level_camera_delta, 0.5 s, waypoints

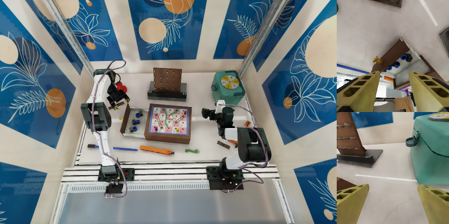R 270 883 532, -21 42 88, 98 13 17, 93. L -290 838 531, 23 96 -14, 79 -10 60, 56. Camera 973, -1 87 50, 100 1 0

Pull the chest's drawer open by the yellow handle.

R500500500500500500500 L564496504519546515501
